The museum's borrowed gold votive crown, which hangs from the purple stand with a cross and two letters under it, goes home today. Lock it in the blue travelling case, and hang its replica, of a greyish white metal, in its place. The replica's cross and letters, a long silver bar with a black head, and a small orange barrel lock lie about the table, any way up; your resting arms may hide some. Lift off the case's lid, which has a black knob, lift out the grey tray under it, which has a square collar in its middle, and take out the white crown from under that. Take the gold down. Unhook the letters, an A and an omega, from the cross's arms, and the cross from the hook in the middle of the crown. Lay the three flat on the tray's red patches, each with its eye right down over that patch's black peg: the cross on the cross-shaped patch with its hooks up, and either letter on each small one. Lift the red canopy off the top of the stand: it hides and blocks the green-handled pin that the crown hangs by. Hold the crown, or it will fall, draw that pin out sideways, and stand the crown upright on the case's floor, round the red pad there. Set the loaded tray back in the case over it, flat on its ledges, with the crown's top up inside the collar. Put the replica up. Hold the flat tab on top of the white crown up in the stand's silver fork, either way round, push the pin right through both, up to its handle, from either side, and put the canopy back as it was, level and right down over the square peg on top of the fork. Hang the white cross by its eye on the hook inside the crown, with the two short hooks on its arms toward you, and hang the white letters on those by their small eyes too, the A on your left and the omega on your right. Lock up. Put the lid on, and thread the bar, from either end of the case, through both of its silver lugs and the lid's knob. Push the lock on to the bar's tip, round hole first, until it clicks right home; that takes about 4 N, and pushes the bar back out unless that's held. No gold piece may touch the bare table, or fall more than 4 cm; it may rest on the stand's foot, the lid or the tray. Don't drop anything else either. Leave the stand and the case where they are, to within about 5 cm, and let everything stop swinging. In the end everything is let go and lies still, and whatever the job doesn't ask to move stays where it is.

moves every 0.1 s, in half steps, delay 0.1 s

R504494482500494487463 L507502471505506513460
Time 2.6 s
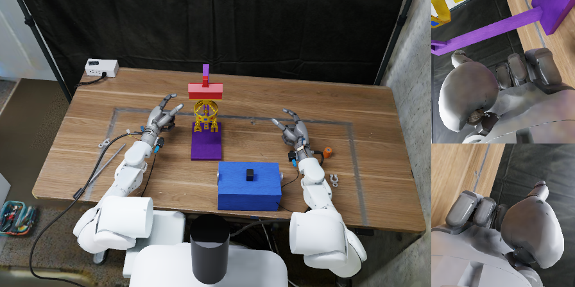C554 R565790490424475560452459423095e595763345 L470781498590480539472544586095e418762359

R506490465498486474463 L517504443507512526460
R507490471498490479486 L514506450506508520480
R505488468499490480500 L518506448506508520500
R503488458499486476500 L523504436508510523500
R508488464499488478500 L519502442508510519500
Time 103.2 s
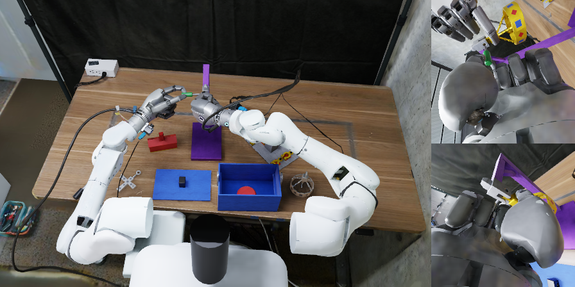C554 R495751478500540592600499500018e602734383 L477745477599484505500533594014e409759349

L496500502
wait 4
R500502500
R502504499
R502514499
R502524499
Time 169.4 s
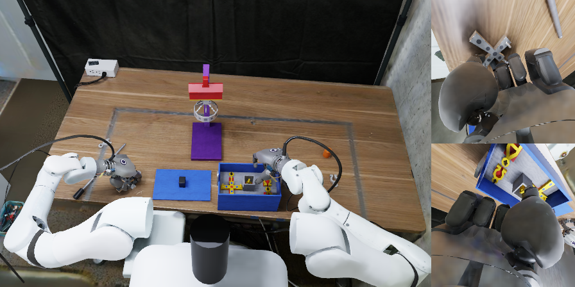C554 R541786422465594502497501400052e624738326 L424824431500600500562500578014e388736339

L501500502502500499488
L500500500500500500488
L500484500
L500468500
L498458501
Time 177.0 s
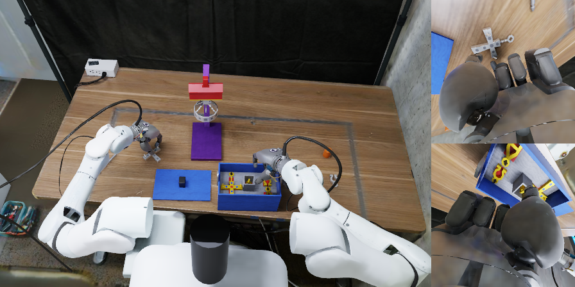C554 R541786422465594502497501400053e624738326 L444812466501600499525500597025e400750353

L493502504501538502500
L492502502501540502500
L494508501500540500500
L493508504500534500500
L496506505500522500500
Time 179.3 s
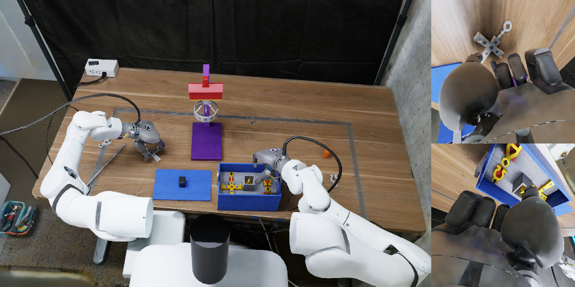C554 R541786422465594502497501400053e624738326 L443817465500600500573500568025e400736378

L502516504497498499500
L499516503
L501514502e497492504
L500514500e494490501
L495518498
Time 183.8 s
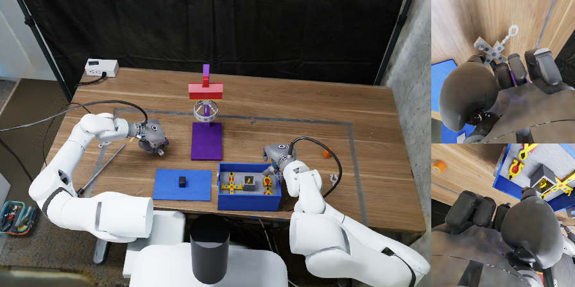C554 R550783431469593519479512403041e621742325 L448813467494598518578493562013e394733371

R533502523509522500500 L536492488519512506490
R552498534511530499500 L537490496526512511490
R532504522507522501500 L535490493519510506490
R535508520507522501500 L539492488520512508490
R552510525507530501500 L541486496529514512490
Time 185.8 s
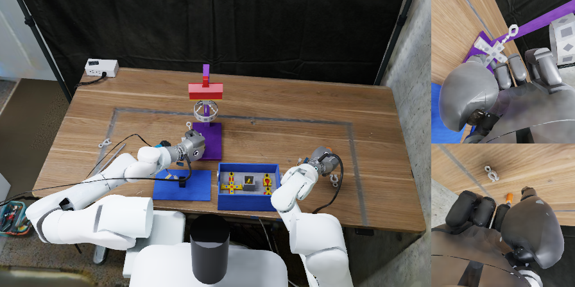C554 R597797442501589545412521458041e582770323 L483800466490550586598491517013e393740357

R548532497492524506500 L536492492516510505490
R548526502490524507500e451508535 L536492492519510506490
R556534500487528509500e437508547 L538484498527512508490
R545530499490522507500 L530492493519510506490
R544526497490520507500 L522498495514510506490
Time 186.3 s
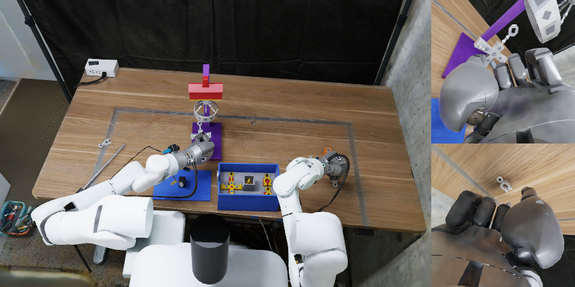C554 R609806441504593536403513477041e569773332 L492797465496530595600496505013e395743356

R538528496489520508500 L517492502517510507490
R538526498489518508500e457496548 L517492502517508507490
R525518500491514505500e453496536 L512496501514504504490
R519518497492512506500 L507496501
R519516497490510507500 L502494504
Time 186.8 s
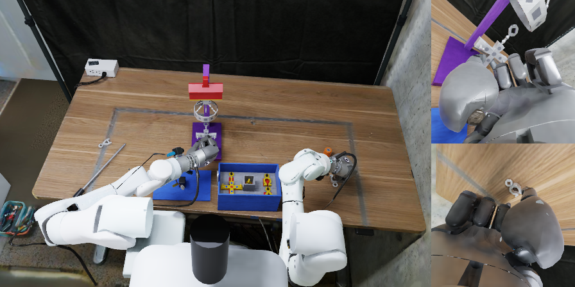C554 R617812440504596527401506490041e563772341 L495795465501517599600501499013e396745356

R515514499491508505500e478492532 L499492507
R512510501493506504500e470492529 L499490507
R506514499494506506500 L499488507
R511512499494508506500 L501488506
R509512500493508504500 L498488505
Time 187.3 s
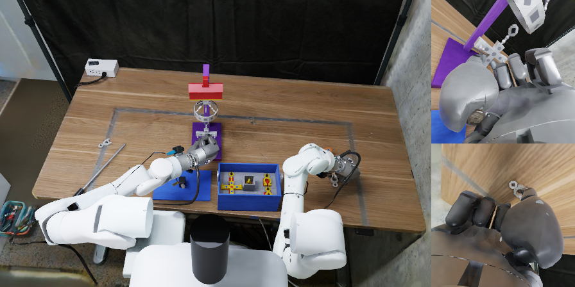C554 R621815439501598520400502496041e559771347 L496794466501517599600501499013e396745357

R507508501495506503500 L498490505
R503504501e486496512 L499494503
Re484498504 L499496503
hold
hold
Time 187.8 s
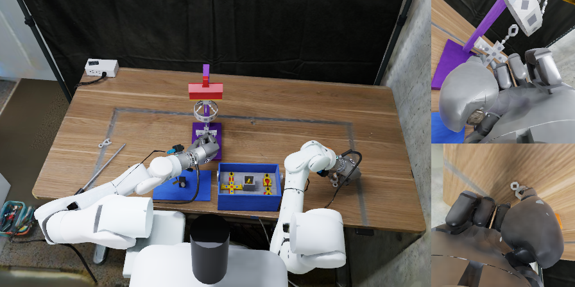C554 R622817438500599517400500499041e558770351 L496793467501517599600501499013e396744357

hold
R497498504
hold
hold
hold
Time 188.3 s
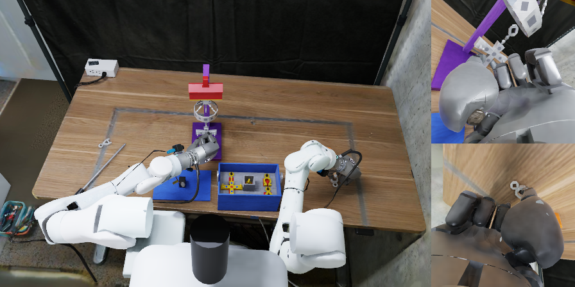C554 R622816439500599517400500499041e558769351 L495792467501517599600501499013e396744357

hold
L500490500
L500480500
L500474500500500500490
L498472501
L497474504
L499476507
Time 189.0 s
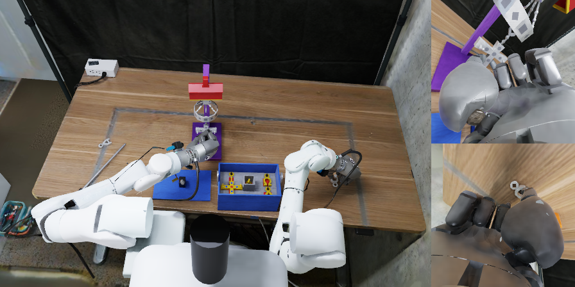C554 R622816439500599517400500499041e558769351 L495788467501518598600501499013e395742358

L500480509502498499490
L500480509504498500490
L501488506
L501494502
hold
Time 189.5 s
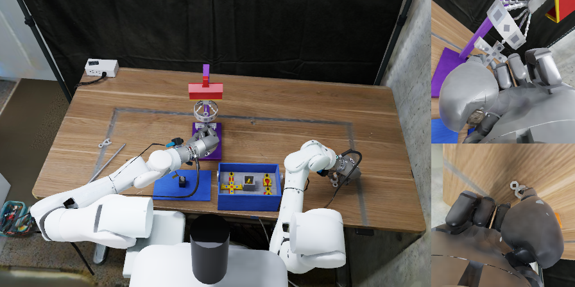C554 R622816439500599517400500499041e558769351 L495784468500516599600501500013e394741359

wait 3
L500502504
L499502507
L500504509
L500504509
L501506511
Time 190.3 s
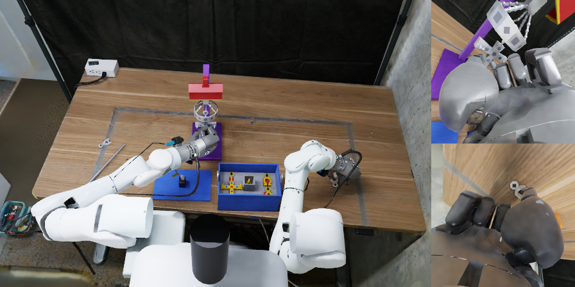C554 R622816439500599517400500499041e558769351 L495784470500515599600501500013e395742359

L501506511
L501508511502500499490
L501508511506500499490
L500510509
L502510508504500500490
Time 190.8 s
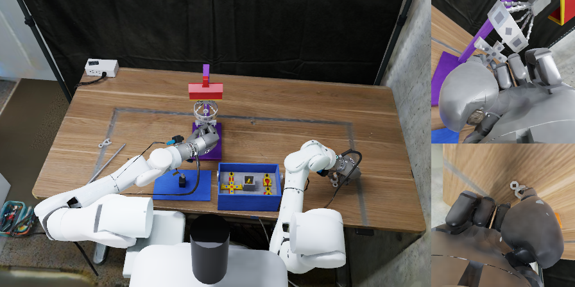C554 R622816439500599517400500499041e558769351 L495785472500513599600501500013e396743360

L500508509504500500490
L500510509504500500490
L500508509507500501490
L502508508509500500490
L501508506506500499490
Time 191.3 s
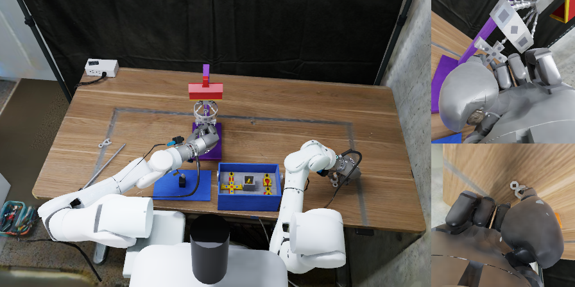C554 R622816439500599517400500499041e558769351 L495785475500507600600501500013e398745360

L500510504504500500490
L501510502
L502512499
L502510499502500499490
L502510499
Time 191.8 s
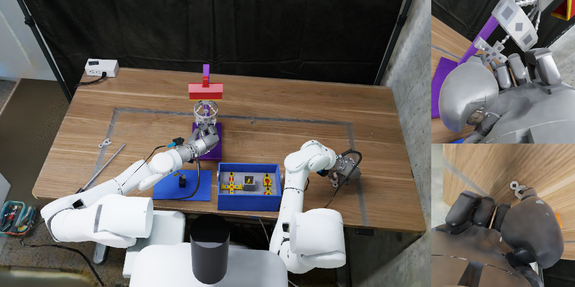C554 R622816439500599517400500499041e558769351 L495787476500503600600501500013e399747360

L500512500
L499512498
L501510497
L501508497
L501508497e498494505
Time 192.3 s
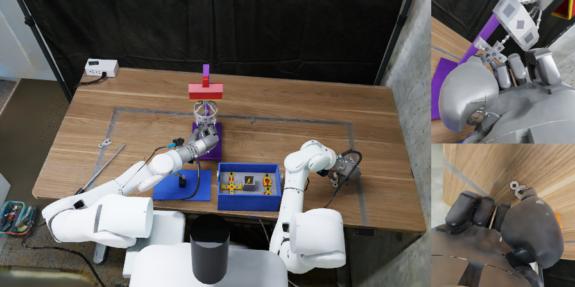C554 R622816439500599517400500499041e558769351 L495787476500502600600501500013e400747360

L501508497
L501510497
L500500500
hold
hold
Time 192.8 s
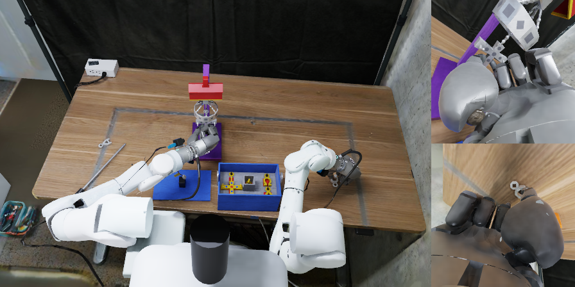C554 R622816439500599517400500499041e558769351 L495787476500502600600500500013e399747361

hold
hold
hold
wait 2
L501500502504500500490
L500502504506500499490
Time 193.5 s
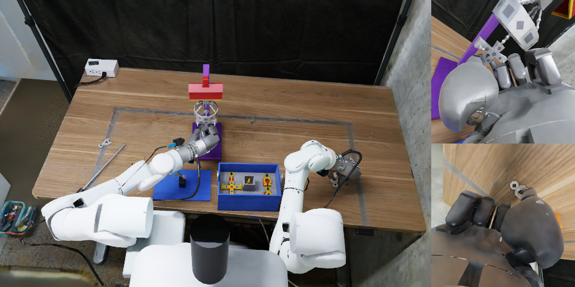C554 R622816439500599517400500499041e558769351 L495787476500502600600501500013e399747361

L499502503504500500518
L498500501503500501518
L500500500500500500513
hold
hold
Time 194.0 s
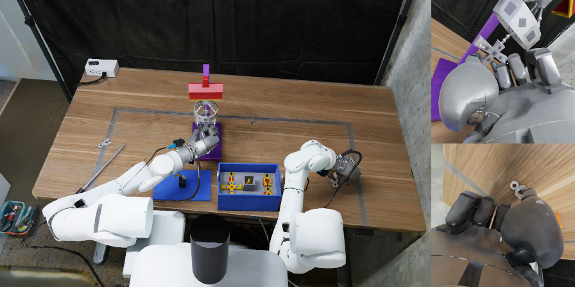C554 R622816439500599517400500499041e558769351 L495788477500500600600501500026e400747361

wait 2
L501498488
L501498477
L502500470
L501500472
L501500477e487486498
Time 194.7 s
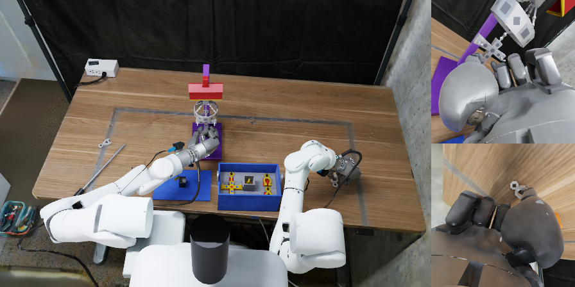C554 R622816439500599517400500499041e558769351 L495787473500500600600501500026e398746359

L501498481e488486502
L504498482
L504498482
L502498483
L503500485
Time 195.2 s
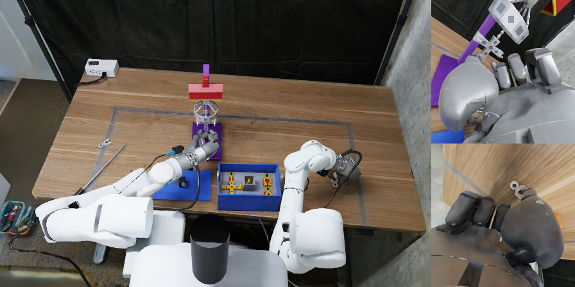C554 R622816439500599517400500499041e558769351 L495787469500500600600501500026e396744358

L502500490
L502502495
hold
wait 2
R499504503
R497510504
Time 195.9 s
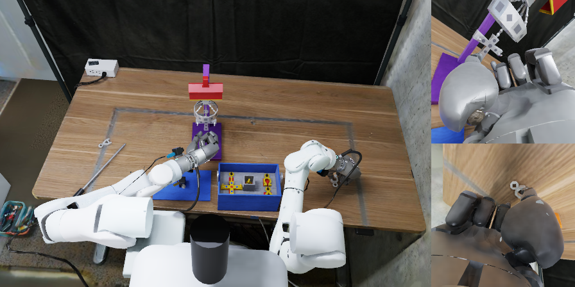C554 R622816439500599517400500499041e558769351 L495787467500500600600501500026e396744358

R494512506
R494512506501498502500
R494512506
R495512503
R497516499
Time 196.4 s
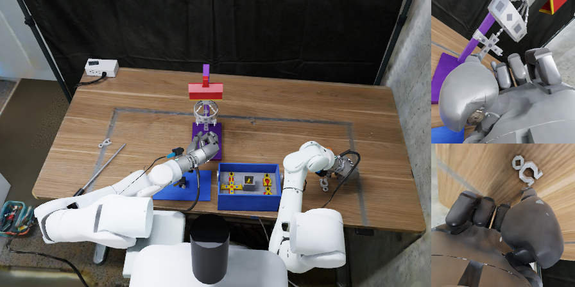C554 R621819440500598518400500499041e557769351 L495787467500500600600501500026e396744357

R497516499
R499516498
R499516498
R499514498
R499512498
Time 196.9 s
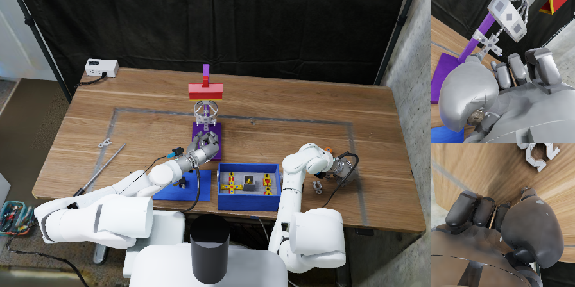C554 R621822440500598518400500499041e557769351 L495787467500500600600501500026e396744357

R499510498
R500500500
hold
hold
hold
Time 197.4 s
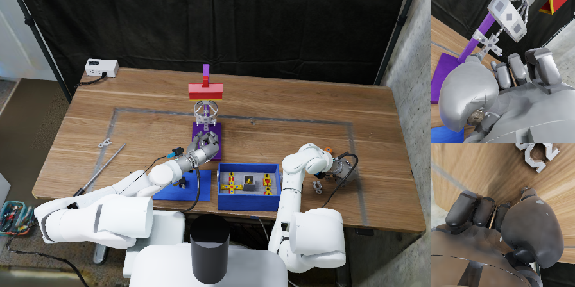C554 R620823441500598518400500499041e557769351 L495787467500500600600501500026e396744357

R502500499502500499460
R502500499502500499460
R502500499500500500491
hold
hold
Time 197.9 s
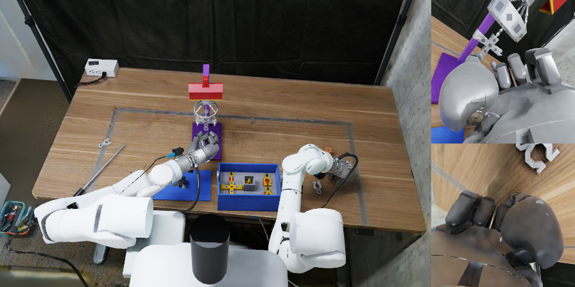C554 R620823440499598518400500499000e557769351 L495787467500500600600501500026e396744357

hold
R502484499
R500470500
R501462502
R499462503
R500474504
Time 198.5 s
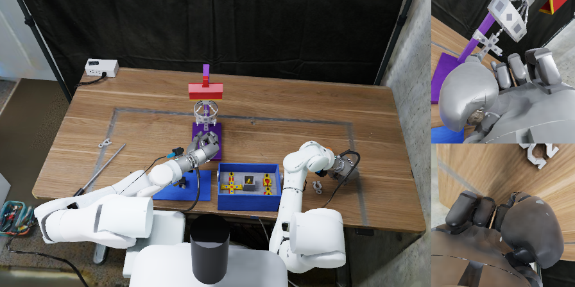C554 R621818440500598518400500499000e557769351 L495787467500500600600501500026e396744357

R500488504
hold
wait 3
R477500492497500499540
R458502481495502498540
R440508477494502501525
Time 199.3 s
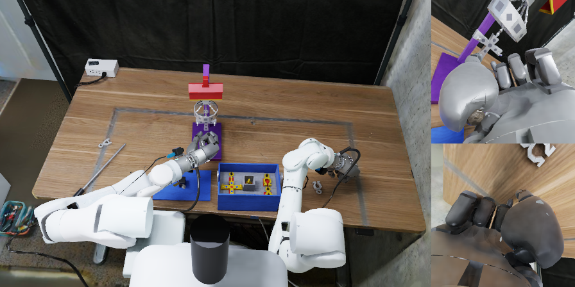C554 R619815439501599517400501499025e556769351 L495787467500500600600501500026e396744357

R445510477495500503500
R462508484
R472506485496500502500e467496493
R472504485e466494495
R472506485496502502500
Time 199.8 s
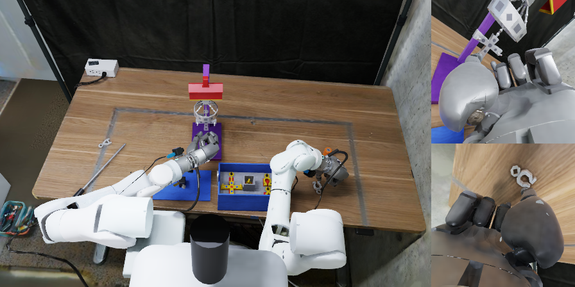C554 R609815436500599513400500499038e549769349 L495787467500500600600501500026e396744357

R479506486
R480506492
R482510491498500501500
R484510491
R484512491496500500500
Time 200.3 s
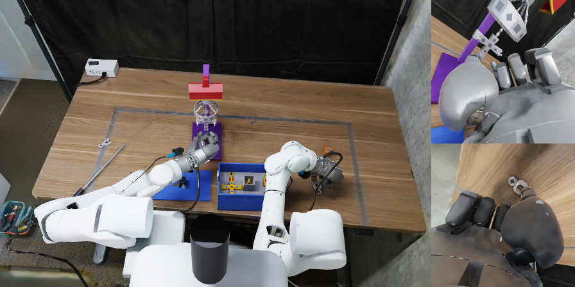C554 R604816433500599512400500500038e545768348 L495787467500500600600501500026e396744357

R485512492
R488510495
R495506498
R496506497
R496504497
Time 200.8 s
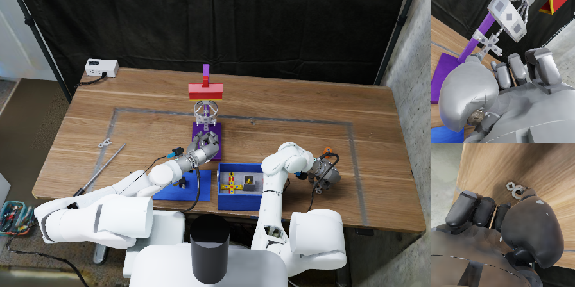C554 R603817433501599511400501500038e544768348 L495787467500500600600501500026e396744357

R496504497
R496504497
R499504498
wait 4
R499506498
R499512498
R499516498
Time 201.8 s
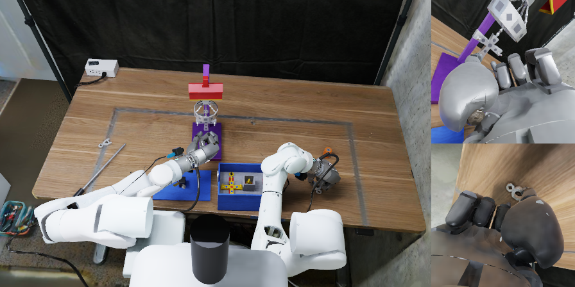C554 R603818432500599510400500500038e544768347 L495787467500500600600501500026e396744357

R500514500
R500512500
R503512501
R503512501
R503508501
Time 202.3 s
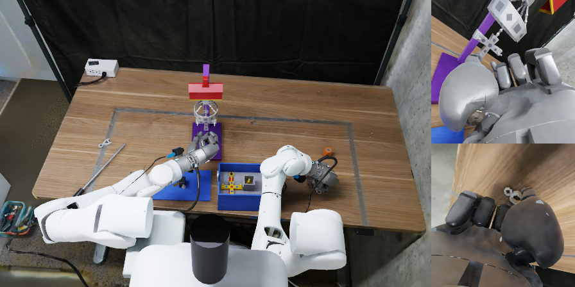C554 R602822432500599510400500500038e544768347 L495787467500500600600501500026e396744357

R503506501
R503506501
R503508501
R500500500
hold
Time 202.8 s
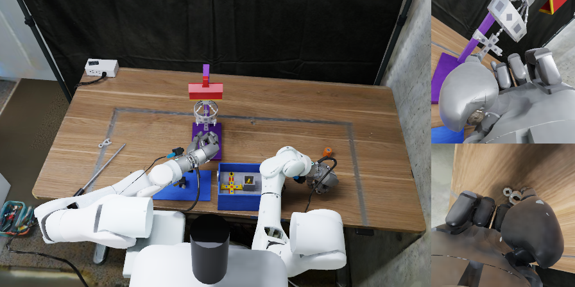C554 R602823433501599511400501500038e545768347 L495787467500500600600501500026e396744357

hold
hold
R500502500500500500493
R500502500502500499493
R502502499502502499465
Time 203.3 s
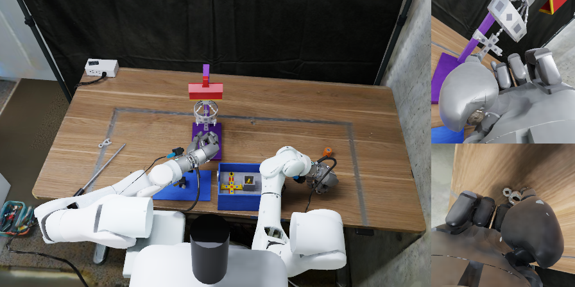C554 R602823433500599511400500500035e545768347 L495787467500500600600501500026e396744357

R504502498500500500469
R503500501500500500478
R501500502500500500478
R500500500500500500478
R500488500
R500478500
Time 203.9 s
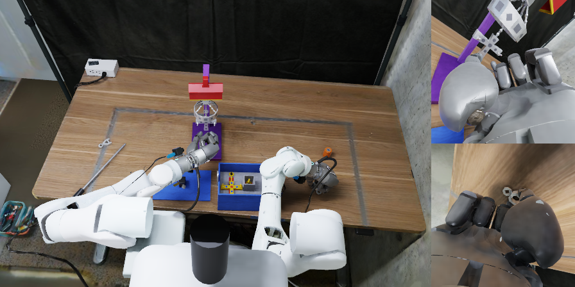C554 R602823432501599511400501500026e545768347 L495787467500500600600501500026e396744357

R501468502
R499468503
R499480503
R499490503
R499496503
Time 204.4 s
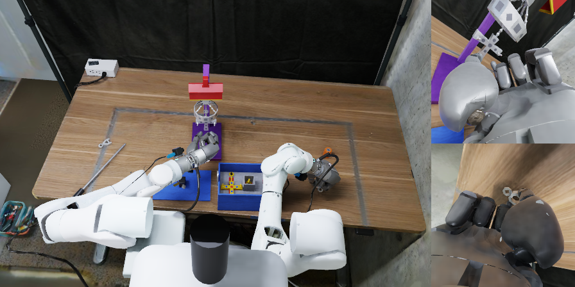C554 R603818432501599510400501500026e544768347 L495787467500500600600501500026e396744357

R499496503
R499496503
R499496503
R499496503
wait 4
R507486521509500500490 L472508508494492489513
R516472543515500499490 L445516516489484479513
R517472536512502498490 L447518515493486486507
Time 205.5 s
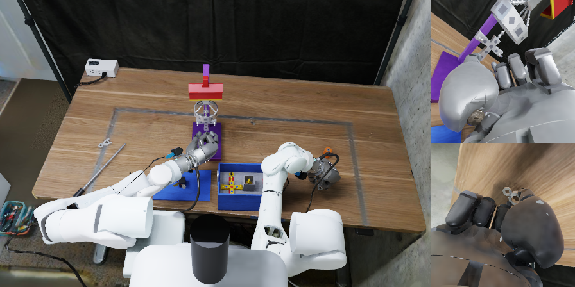C554 R603816435500599514400500500026e544768348 L493788468497503600600495503034e395744357

R517472536512500498490 L444520514491484487500
R519470544515500499490 L435520514487482480500
R519472535512500498490 L446516513490486485500
R514474535509494495490 L445516511490484485500
R513474538509488491490 L436516511488480477500
